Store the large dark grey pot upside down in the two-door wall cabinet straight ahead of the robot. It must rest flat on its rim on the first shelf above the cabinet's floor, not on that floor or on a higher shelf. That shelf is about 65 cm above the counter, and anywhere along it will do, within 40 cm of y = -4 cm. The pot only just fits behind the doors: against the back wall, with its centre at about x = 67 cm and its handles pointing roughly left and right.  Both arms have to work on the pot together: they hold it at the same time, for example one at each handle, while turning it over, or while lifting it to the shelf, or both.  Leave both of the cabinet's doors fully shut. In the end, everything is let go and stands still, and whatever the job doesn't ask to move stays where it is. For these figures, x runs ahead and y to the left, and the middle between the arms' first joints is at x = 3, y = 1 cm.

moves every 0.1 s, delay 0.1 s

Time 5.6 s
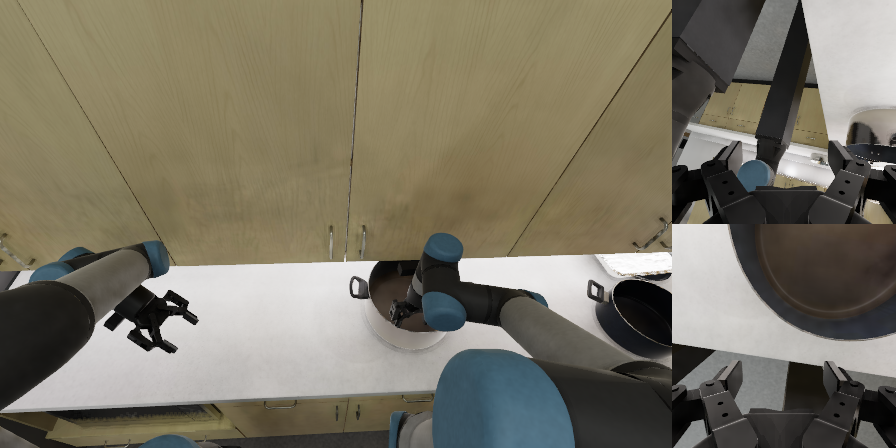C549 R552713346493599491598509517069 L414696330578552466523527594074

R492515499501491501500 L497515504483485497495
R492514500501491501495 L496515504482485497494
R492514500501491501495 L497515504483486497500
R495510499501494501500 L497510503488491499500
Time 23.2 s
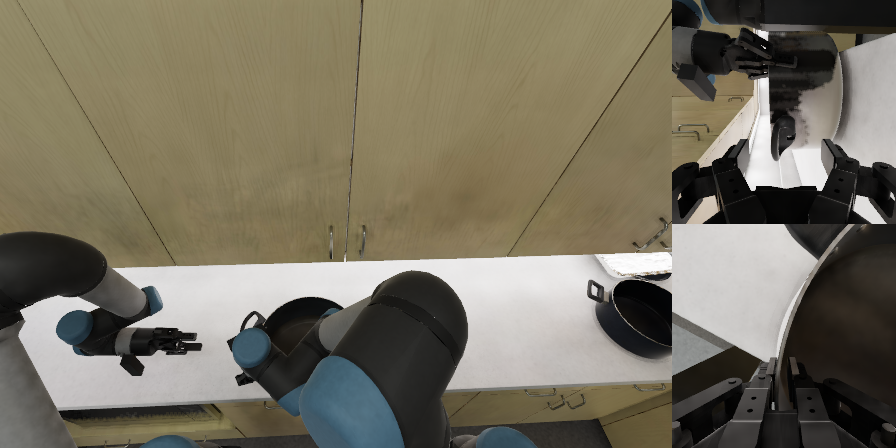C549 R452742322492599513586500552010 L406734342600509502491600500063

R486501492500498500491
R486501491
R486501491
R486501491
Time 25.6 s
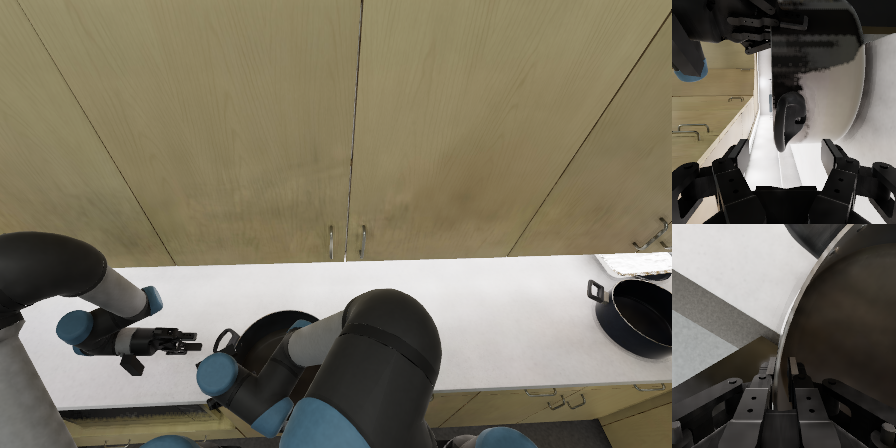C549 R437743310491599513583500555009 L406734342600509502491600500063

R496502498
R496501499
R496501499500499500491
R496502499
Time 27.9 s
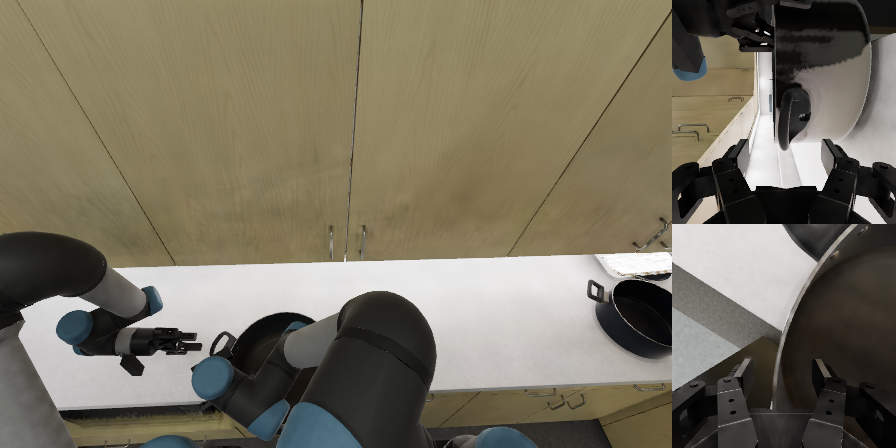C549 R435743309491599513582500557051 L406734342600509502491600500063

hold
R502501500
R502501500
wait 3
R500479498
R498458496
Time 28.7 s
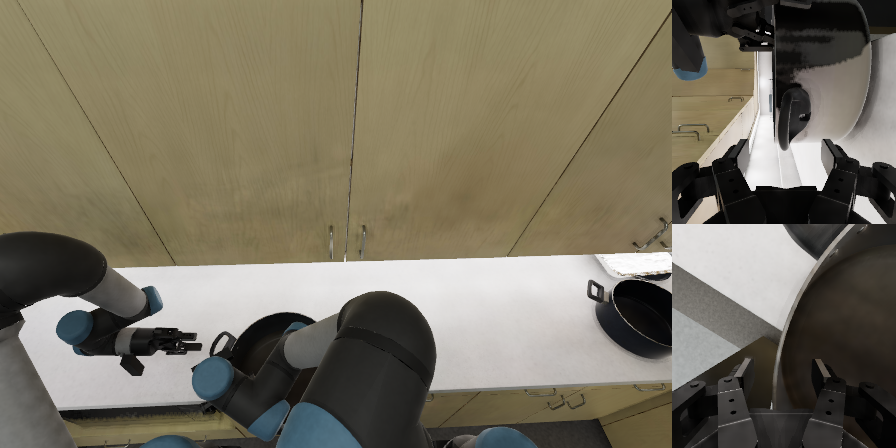C549 R435743309491599513583500556050 L406734342600509502491600500063

R507450511500498499500
R516459526500495498500
R519477530500495498500
R513488520500496499500
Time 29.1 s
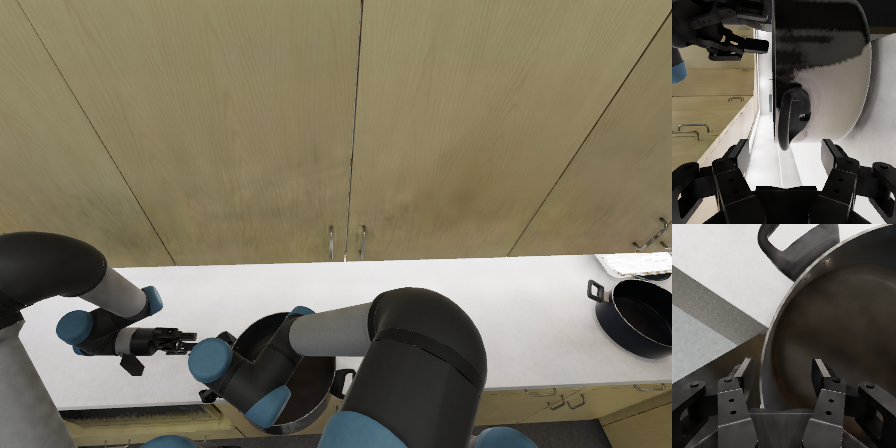C549 R438729313493599512581499559050 L406734342600509502491600500063

R509496514499497499500
R509496513499497499500
R510496514499497499500
R509496514
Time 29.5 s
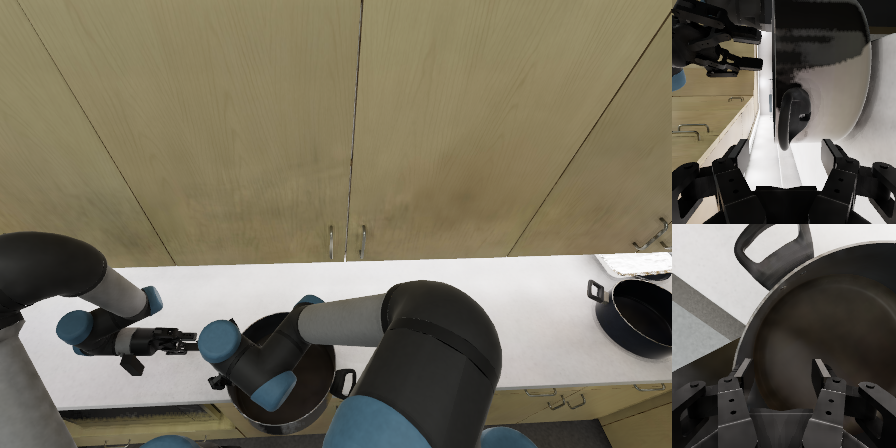C549 R442727319494599511578498563050 L406734342600509502491600500063

R509496514500497499500
R506497510
R507498510
R508498511500498500500
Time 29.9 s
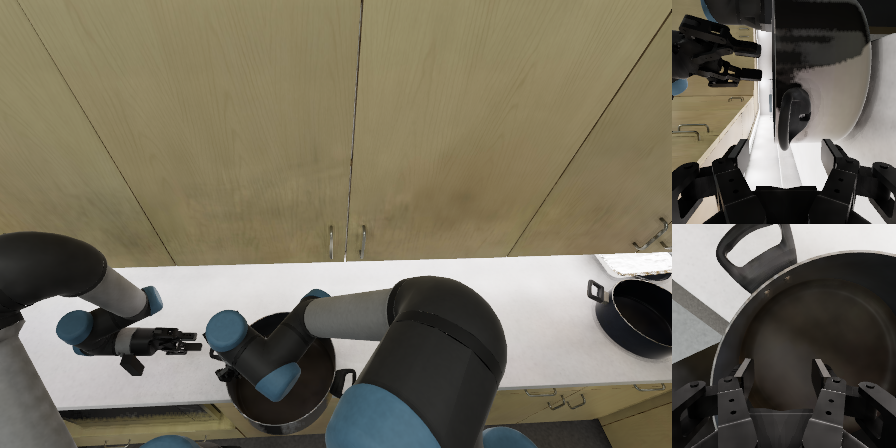C549 R445727323495599510576497565050 L406734342600509502491600500063

R510498513500497500500
R510498513499497499500
R510498513499497499500
R510498514
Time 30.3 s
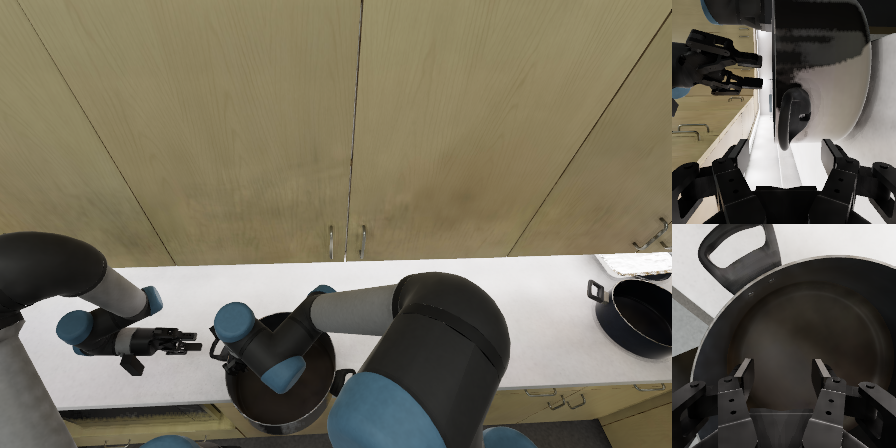C549 R449727327496599510574497567050 L406734342600509502491600500063

R510498514500497500500
R507498510
R508498509500498500500
R508498510500498500500
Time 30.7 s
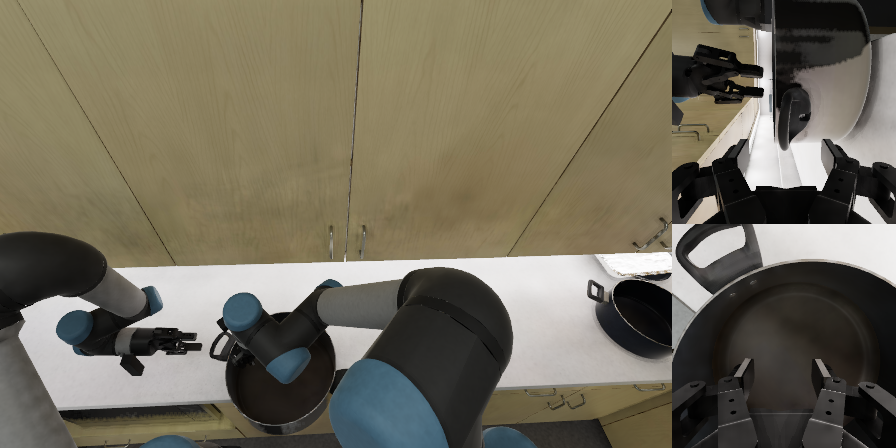C549 R452727332496600509572496569050 L406734342600509502491600500063

R511499513500497499500
R511499513499497499500
R512499512499497499500
R511499512
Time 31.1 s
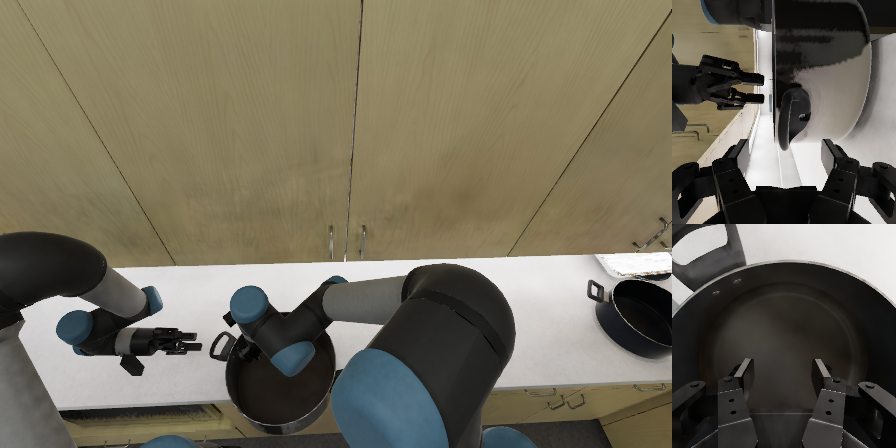C549 R456727336498600508570496572050 L406734342600509502491600500063

R511499512500497500500
R508499509
R508499509500497500500
R509499509500498500500
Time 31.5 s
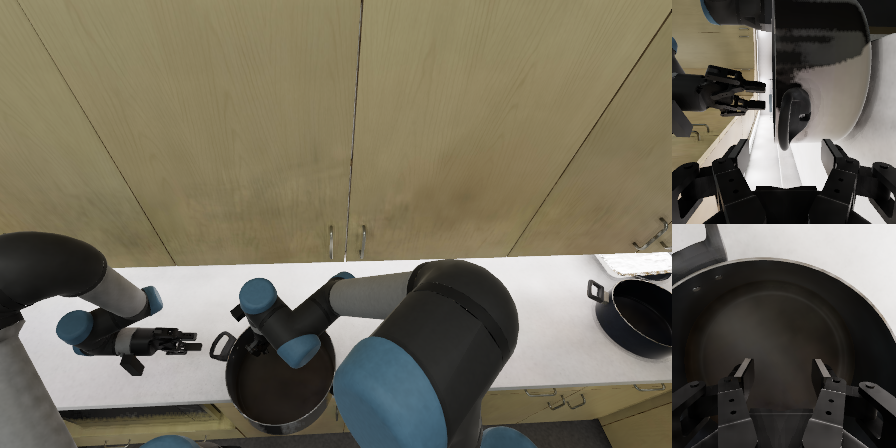C549 R459728339498600507567496574050 L406734342600509502491600500063

R512500512499497500500
R512500512499497500500
R512500512
R512500511499497499500
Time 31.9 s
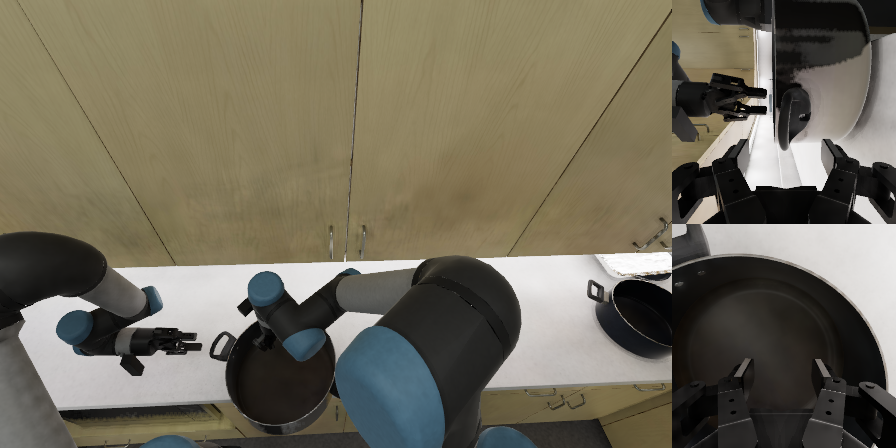C549 R463728343498600506565497576050 L406734342600509502491600500063

R513500511
R508499508
R509500508500498500500
R509500509
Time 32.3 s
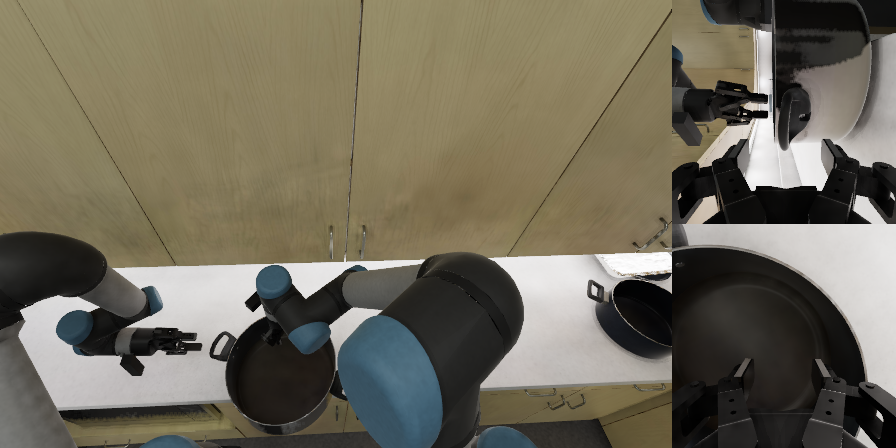C549 R467729346499600505563497578050 L406734342600509502491600500063

R513500511499497500500
R513500511499497500500
R513500510499496500500
R513500510500497500500
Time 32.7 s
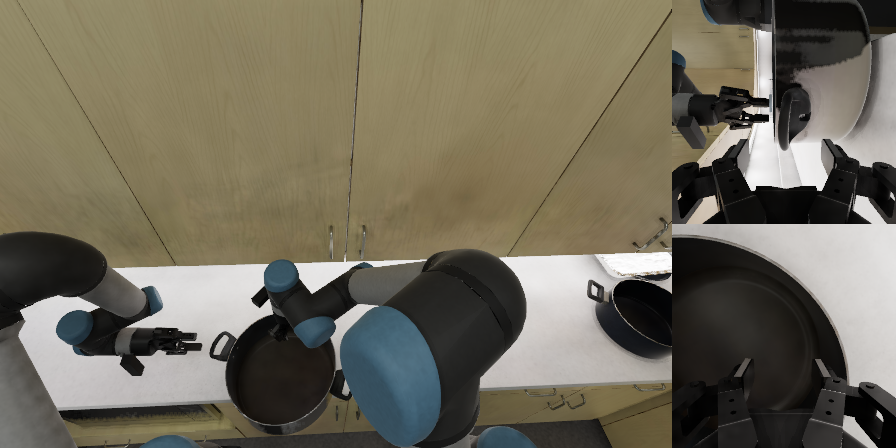C549 R472729350499600503560498580050 L406734342600509502491600500063

R512500510500498500500
R509500508500498500500
R508500507
R508500506499498500500
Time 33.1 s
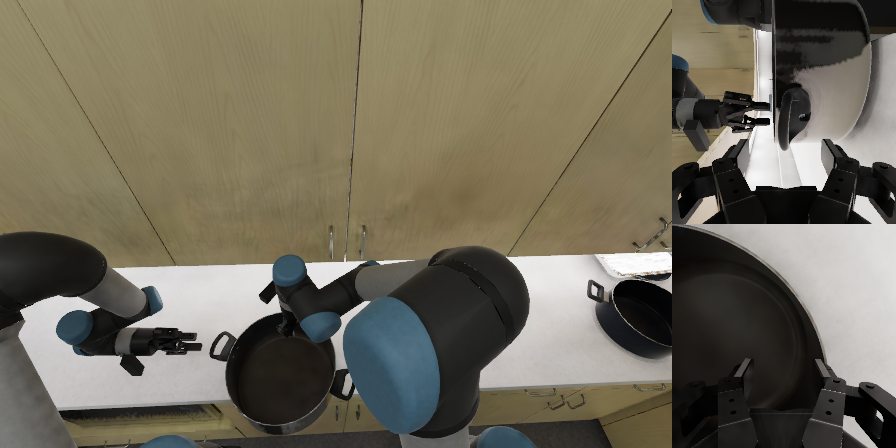C549 R475730353500600503557498582050 L406734342600509502491600500063

R509500506
R508500506499498500500
R507500505
R506500505500498500500
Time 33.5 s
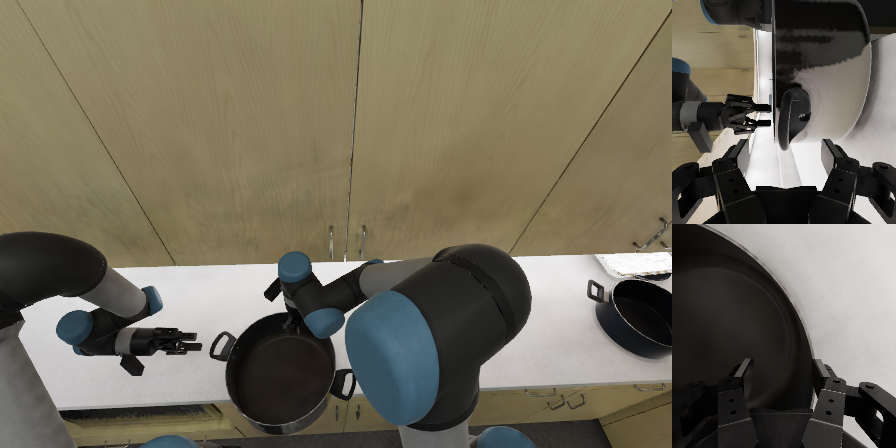C549 R478730355500600502556499583050 L406734342600509502491600500063

R506500504
R505499504
R505500504500499500500
R504499504
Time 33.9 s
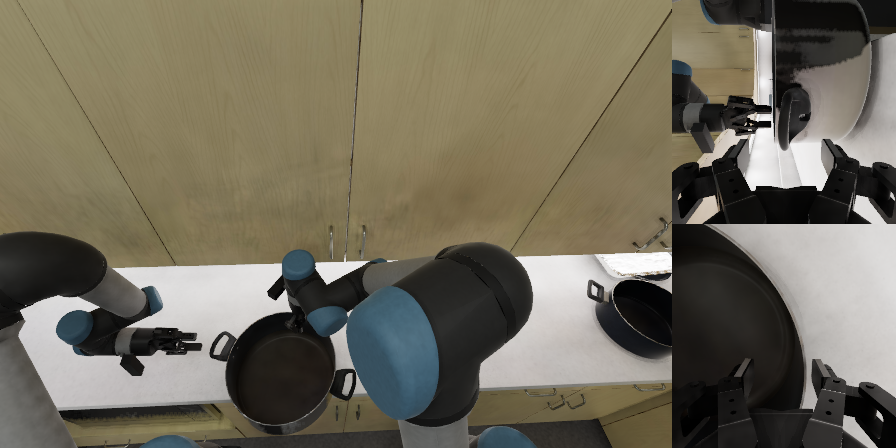C549 R481731356500600502554499584050 L406734342600509502491600500063

R504499503
R504500503499499500500
R503500503
R503499503
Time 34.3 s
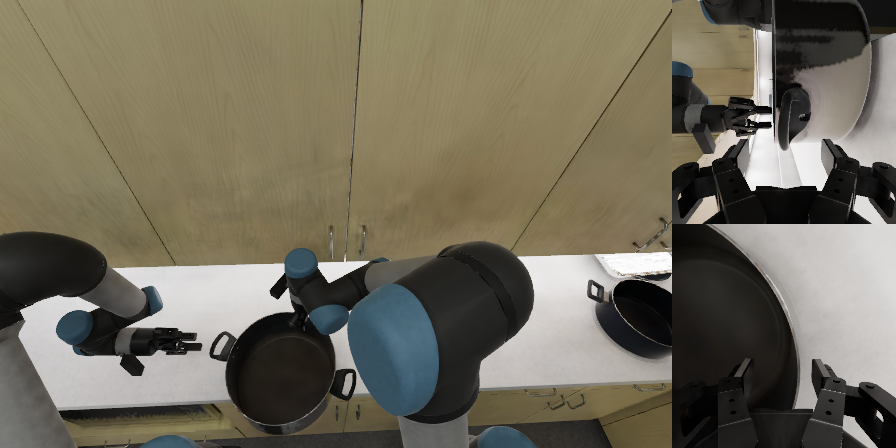C549 R482731357500600501553499585050 L406734342600509502491600500063

R502499502
R502499502
R502499502
R503500502
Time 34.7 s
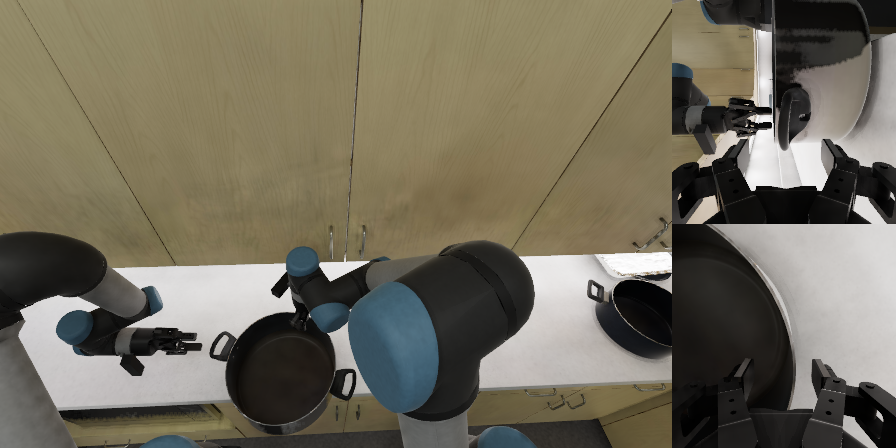C549 R483731358500600500553499585050 L406734342600509502491600500063

R503500502500499500500
R502499502
R502499502
R502499503
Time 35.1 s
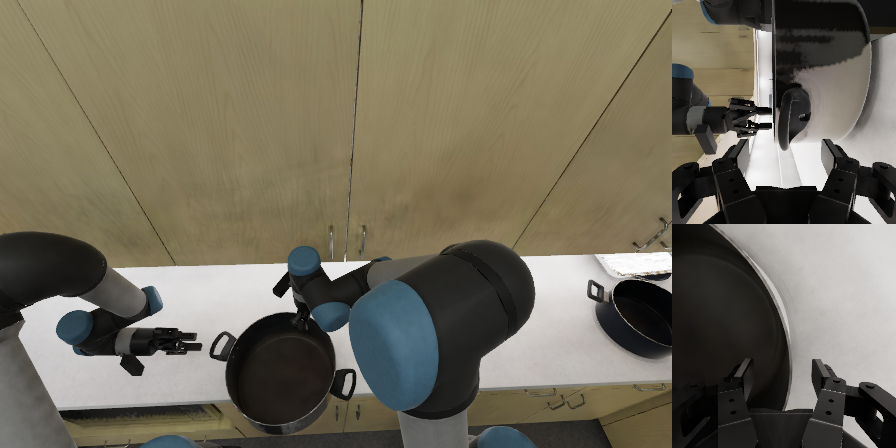C549 R484731358500600500552500585050 L406734342600509502491600500063

R502499503
R502499503
R501499502
hold
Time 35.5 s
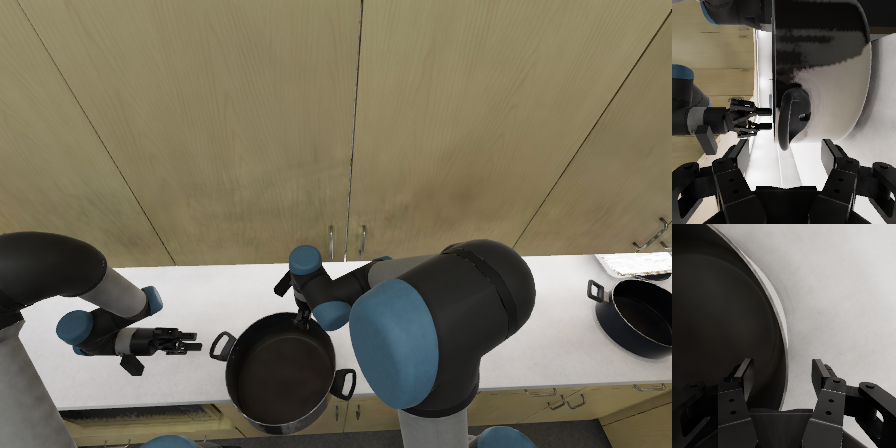C549 R484731359501600500552500585050 L406734342600509502491600500063

hold
hold
R500503501500499501493 L504500499500501500487
R500506501500499501493 L508500499500502500487
R501510500500499500494 L511500499500502500488
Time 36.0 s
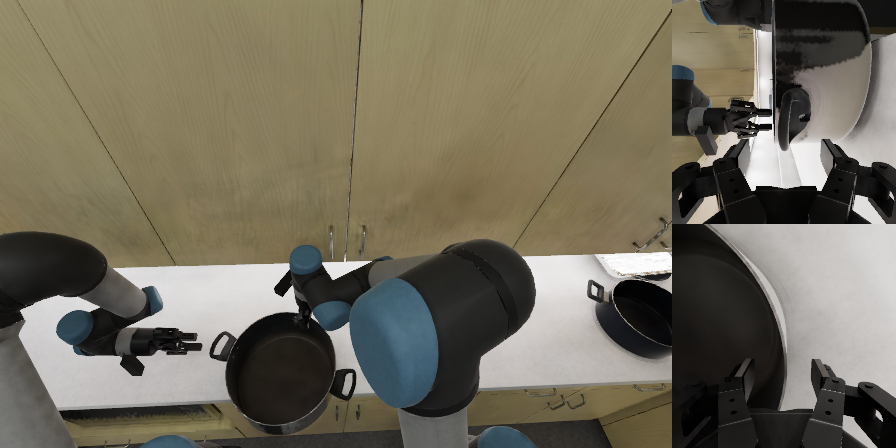C549 R484732359500600500552500586046 L406734342600509502491600500056

R501510499 L511499500500502500500
R501511499 L512499500500503500500
R500511499 L512498500500503500500
R500512499 L512498500500503500500
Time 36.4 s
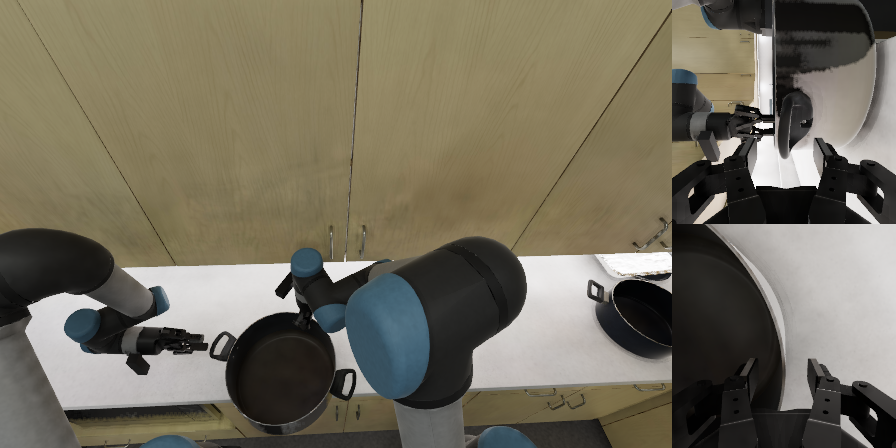C549 R485735359500600501551499586043 L410734342600508499492600500050

R500510498 L510498500
R500509498500500500492 L509499500501502501490
R500508498500500500492 L508499500501502501490
R500509498499499500493 L508498500501503500491
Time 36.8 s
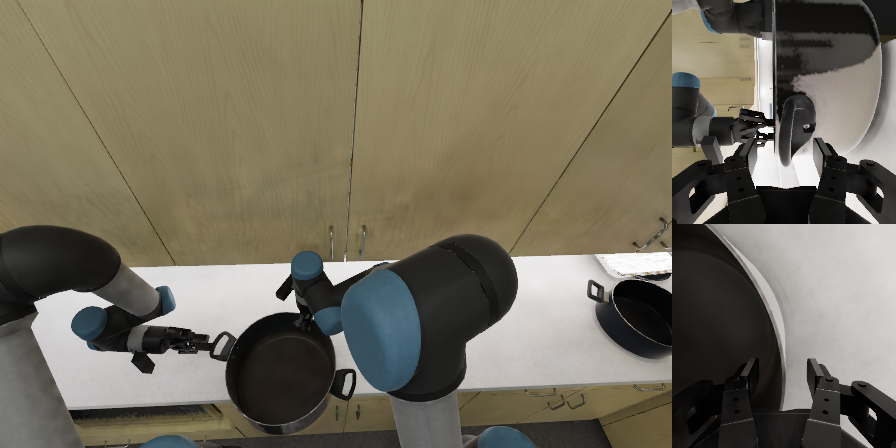C549 R485737359500600501551499586039 L413734341600509496491600500044

R500508498 L508498500
R500508499 L507498500
R500506499 L506499500500501500500
R500506499 L505499500500502500500
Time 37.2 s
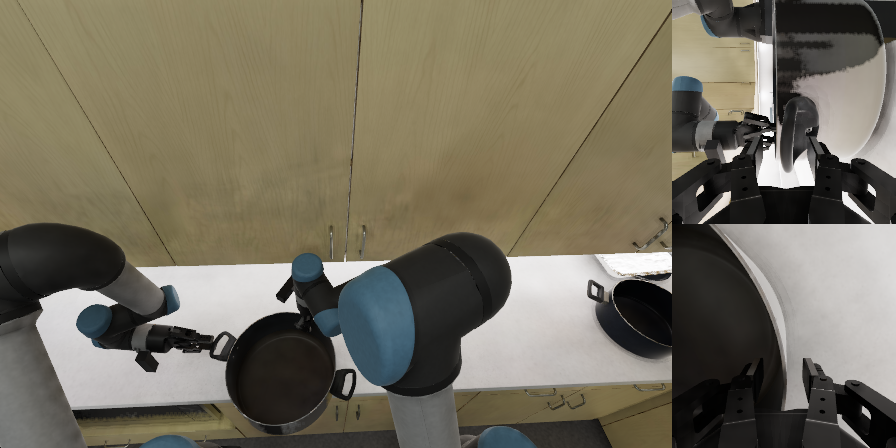C549 R485740359500600500551500586035 L416734341599508494492600501040

R500505499 L505499500
R500506499 L505499500
R500505499 L505499500
R500505499 L504499500500501501500
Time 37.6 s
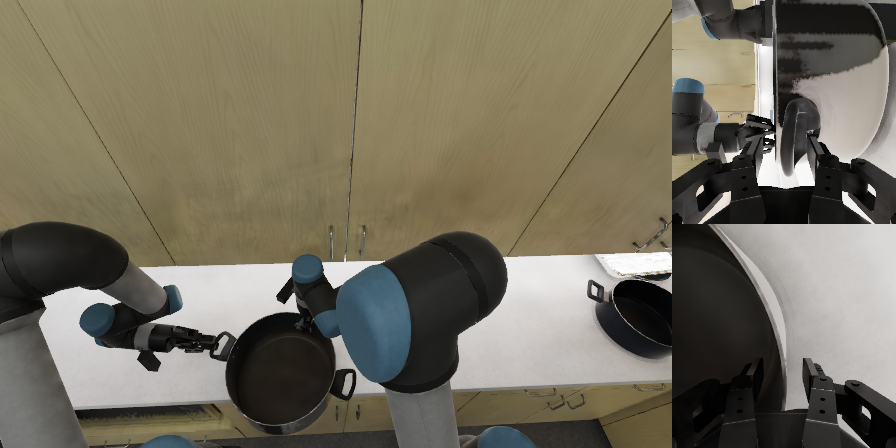C549 R485741359500600500551500586035 L417734341599508493492600501040

R500505499 L504499500
R500505499 L504498501
R500504499 L504498501500501500500
R500504499 L504498501
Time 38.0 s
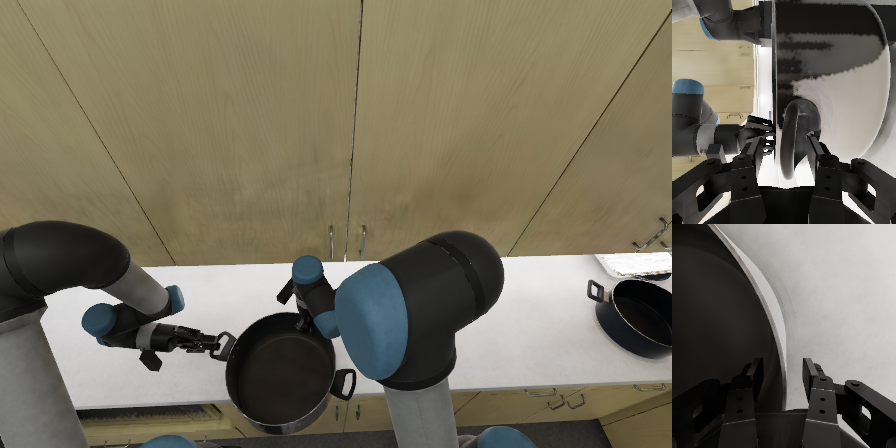C549 R485742359500600500551500586035 L418734341599509492491600501040

R500504499 L504499500
R500505499 L504499500500502500500
R500504499 L503499500
R500504499 L503499500
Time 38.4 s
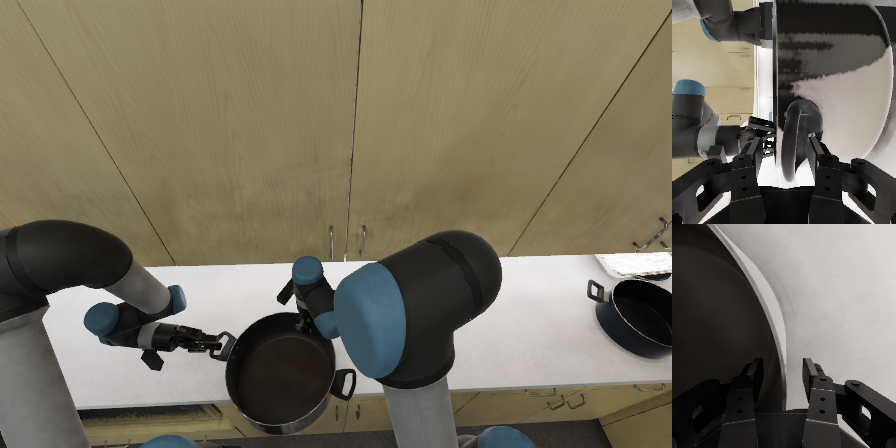C549 R485743359500600500551500586035 L420734341599509491491600500040

R500504499 L503499500
R500504499 L503499500
R500503499 L503499500
R500502499 L502499501
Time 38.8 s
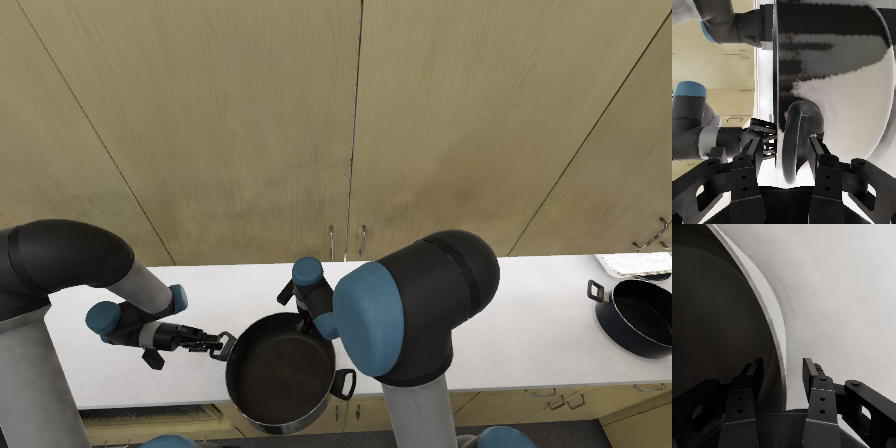C549 R485743359500600500551500586035 L420734341599509490491600500040

R500502499
R500502499
hold
R500501499500500501465 L501499500501501500488
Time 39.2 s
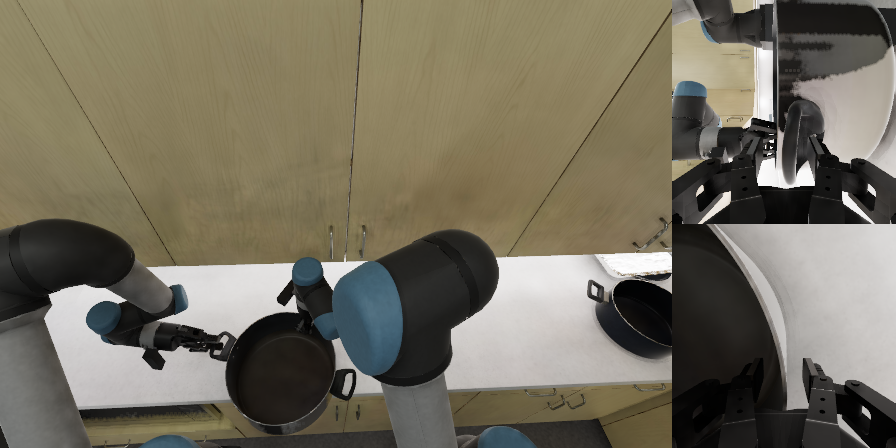C549 R485744359500600500551500586035 L420734341599509490491600500040

R500501498500501501465 L500499500501501500488
R500501498500501501468 L500499500500500500489
R500501499500501500482
R500499499500500500491
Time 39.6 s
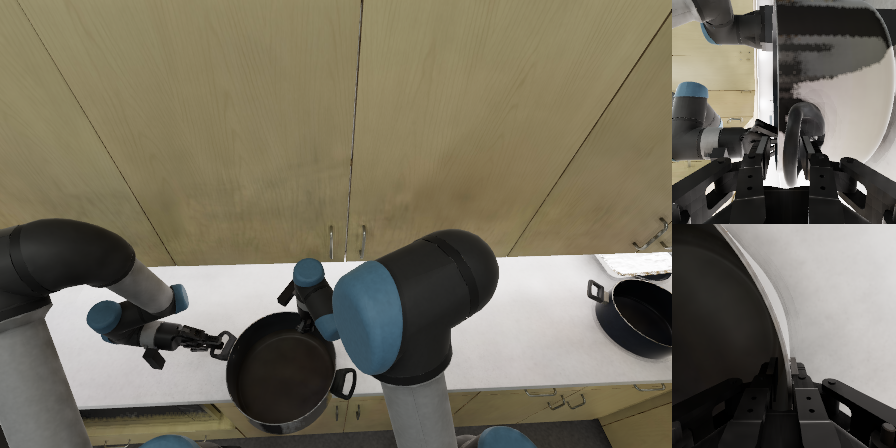C549 R485744359499600500551500586009 L421734341599509490491600501028

R500499499500500500491
R500500500500500500491 L500500500
R500500500
hold
R500499499
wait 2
L500500500500500500472
L500500500500500500472
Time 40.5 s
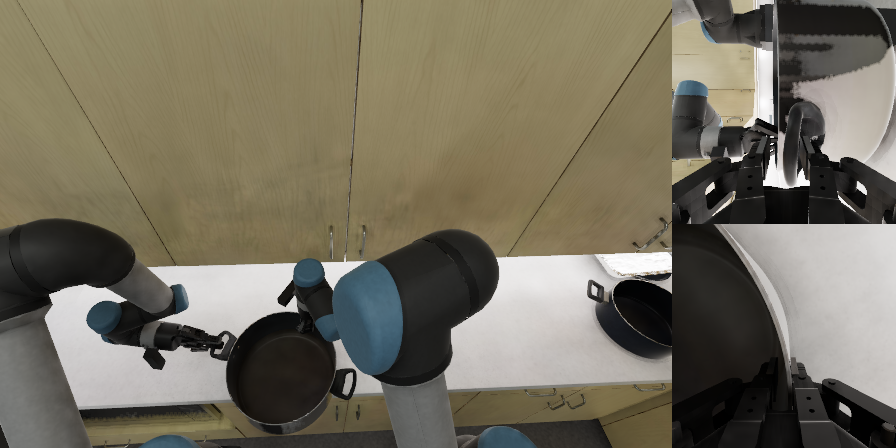C549 R485744359499600500551500586009 L421734341599509490491600501027

L500500500500500500474
L500500500500500500487
L500500500500500500487
L500500500500500500487
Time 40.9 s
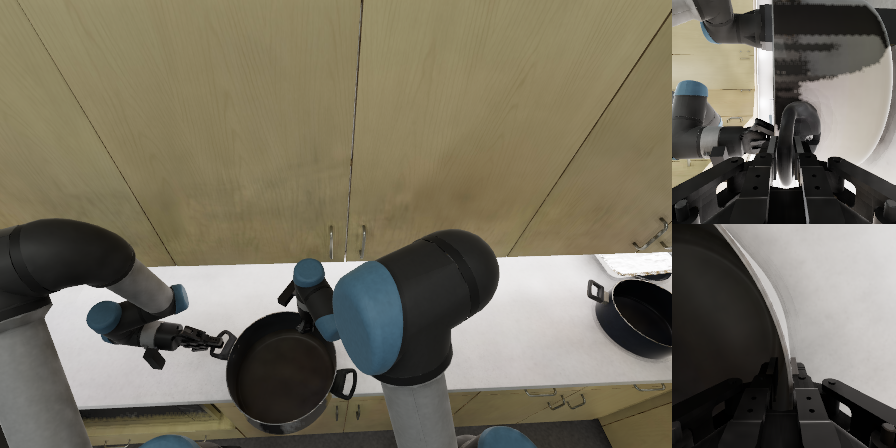C549 R485744359499600500551500586009 L421734341599509490491600501013

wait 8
R498489499501498499491 L499494494501498498490
R496479498502496497491 L498487489502496497490
R495475499503495497491 L497486487502495497490
R494479502503495497491 L497489490503495498490
R494482503503495498491 L497492491503495497490
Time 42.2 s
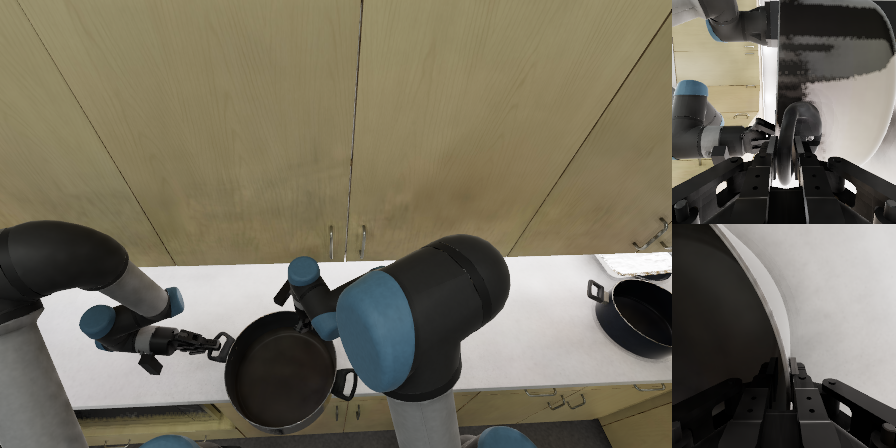C549 R484739358502600502548497588010 L420730338600506494494600503013

R494481504504495498491 L497491491503495497490
R495485503503497499491 L498493493502497498490
R494485505504497498491 L497495494503497499490
R492485506505496498491 L496496494504496498490
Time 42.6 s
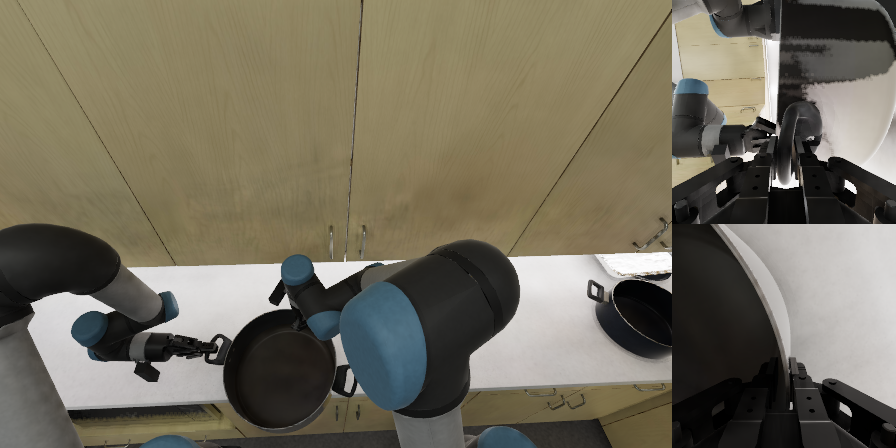C549 R482734358504600505543493590010 L419728335600504499497600506013

R490482507507494498491 L495495492505495498490
R490482507506494499491 L496495491505495497490
R490482507506495498491 L496496491505495498490
R489482507506495499491 L496496491505495498490
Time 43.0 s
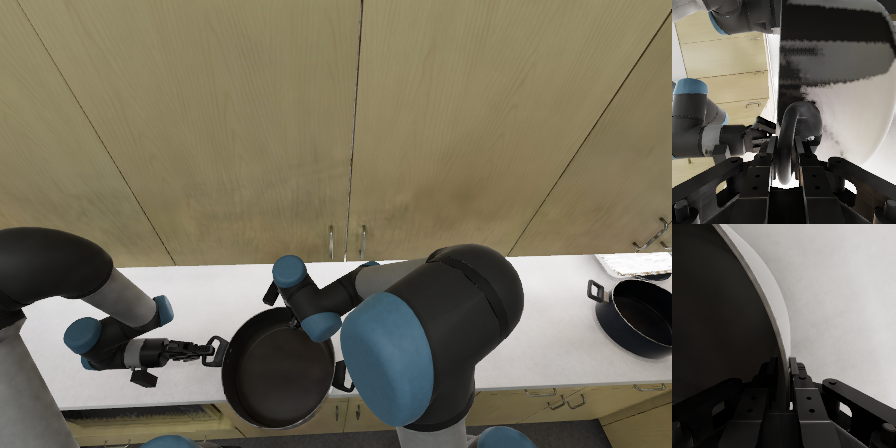C549 R480730359507599512537487592010 L418726333600501505498599512013

R488482506507495499491 L495497491505494498490
R487482506507494499491 L495497491506494498490
R487481506508494499491 L495497491506494498490
R489484505507495499491 L496498492505496499490
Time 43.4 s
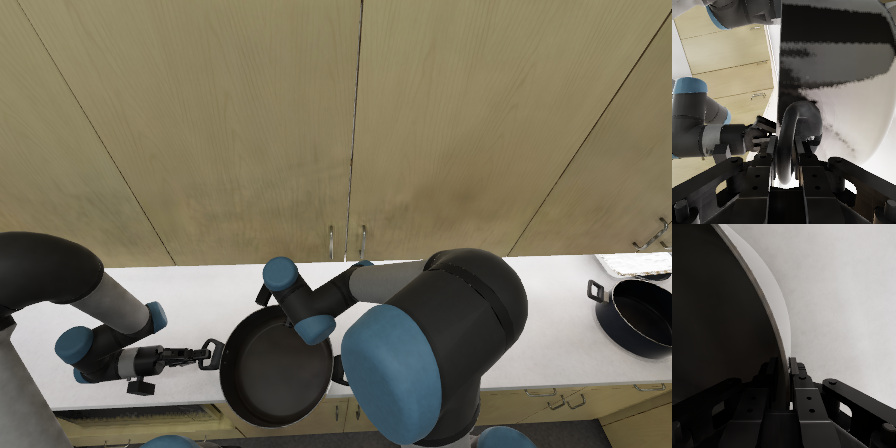C549 R476725360508598519531480593010 L416725330599498512499598519013

R488484504507495500491 L496498491505496499490
R487484503506495500491 L496498491505495499490
R485481504507494500491 L495497489506494498490
R485481504507495500491 L495497489505494498490
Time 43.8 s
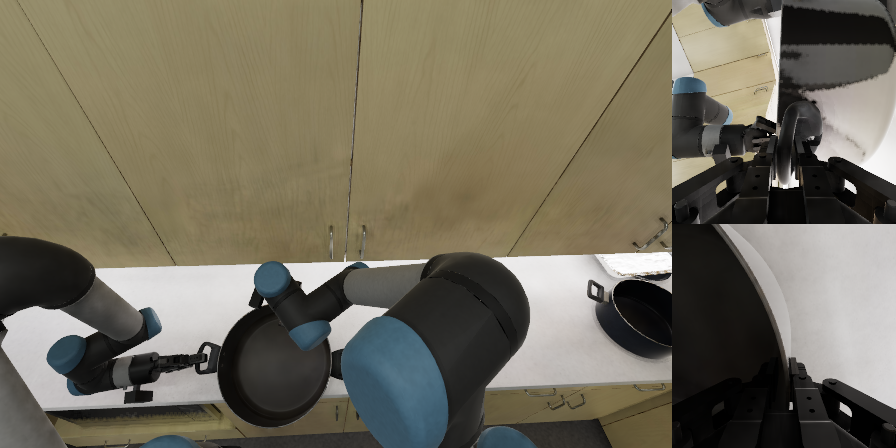C549 R473721361508596526525473593010 L415724327598496518499597526013

R487483503507495500491 L496498491505496498490
R487484502506495500491 L497499491504496499490
R487483502507494500491 L497499490505495499490
R485482501507494500491 L496498488505494499490
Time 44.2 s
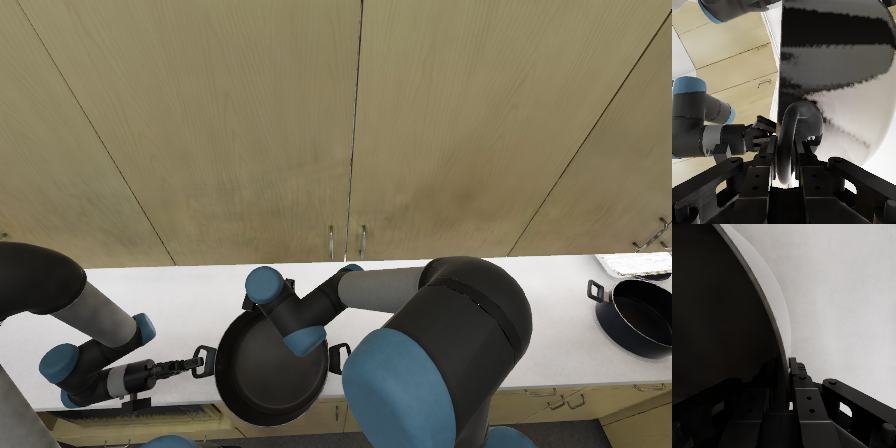C549 R469717361507594533519466592010 L414723324597493523499595532013

R485481501508494500491 L496498489506494499490
R486483501506495500491 L497498490505495499490
R486483501506495501491 L497499490505495499490
R486483500506495501491 L497498490504495499490
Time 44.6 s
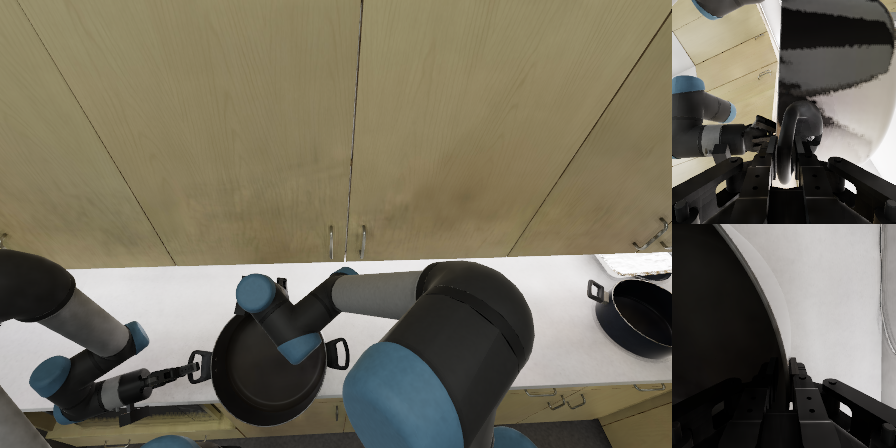C549 R465713360506591540513460591010 L412722320595491529497592539013

R485481499507494501491 L497498489505495499490
R485481499507494500490 L498498488505495499490
R485482499507494501490 L498498489505495499490
R485482499507494501490 L498498489505495499490
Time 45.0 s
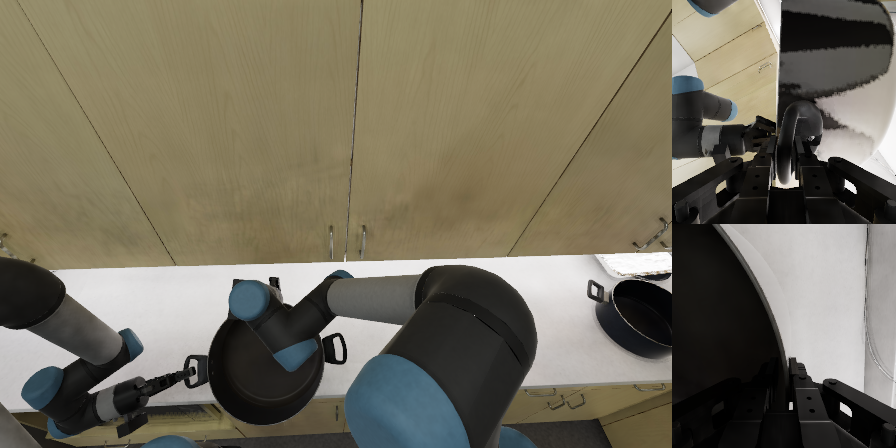C549 R461709360503589546507453588010 L411721317593489535494589545013

R485482498507494501490 L498497489505495499490
R485482497506494501490 L498497489505494499490
R485481497506494501490 L499497489504494499490
R485481497506494502490 L499498489504494499490
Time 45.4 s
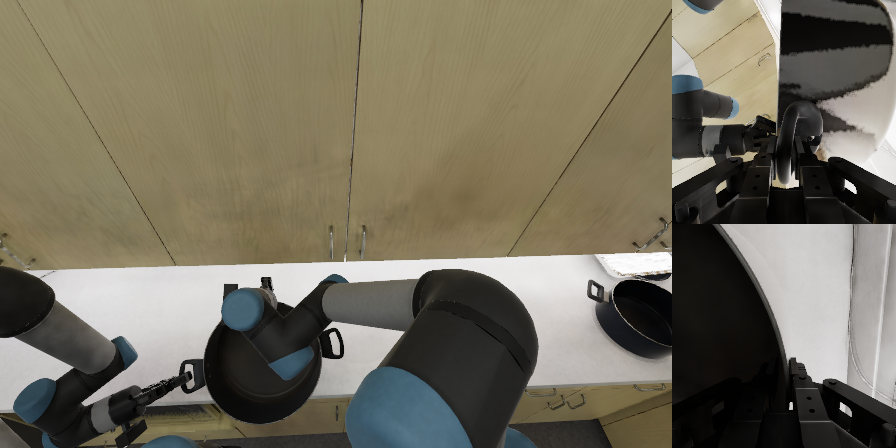C549 R458705359500585552501448585010 L410720314591486540491586551013

R485481496507494501490 L499497489505495499490
R485481496507494502490 L498497489505495500490
R485481496507494501490 L499497489505495500490
R485481495506494502490 L499497489505495500490
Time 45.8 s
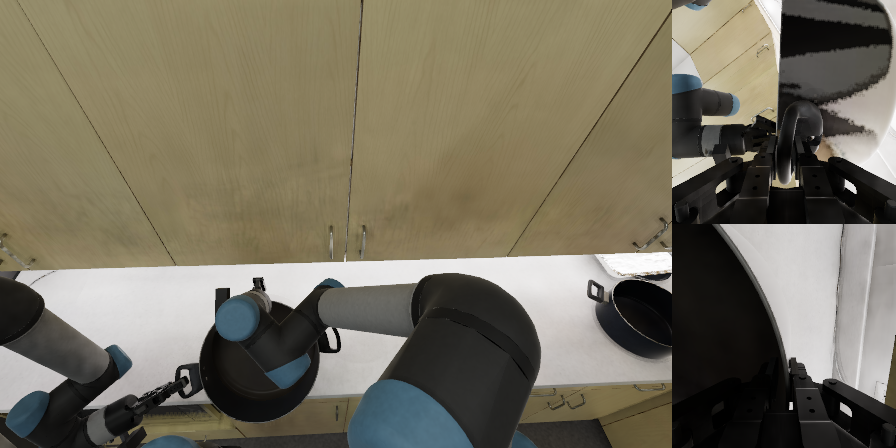C549 R454701357496581558495442581010 L409719310588483545487582555013

R486480495506494502490 L499496490505495499490
R489484496505496502490 L500497493503496499490
R489484496505496501490 L500498493503496499490
R489484495505495501490 L500497492504496500490
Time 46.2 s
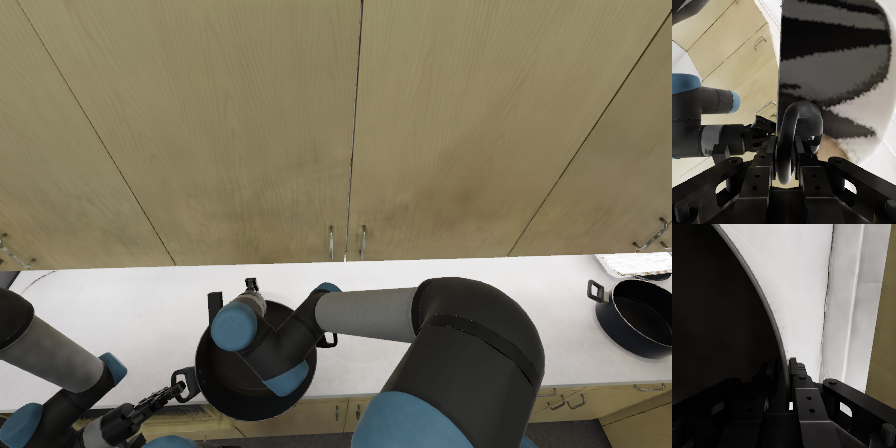C549 R450697356492578562491437577010 L409718307585481549484579559013

R486482494506494502490 L499496490505495500490
R487481494506494502490 L500496490505495500490
R486481494506494502490 L499496491505495500490
R490485495505495502490 L500497493503496500490
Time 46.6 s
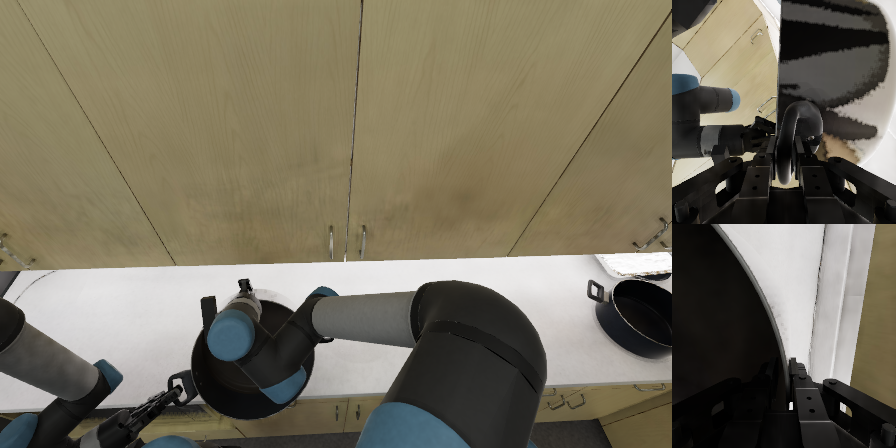C549 R447693354487574566487433573010 L408716305582478553479575563013

R490484494505496502490 L500496493503496500490
R490484493505496502490 L500496492504496500490
R487481492506495502490 L499495491505495500490
R487481493506494502490 L499495491505495500490
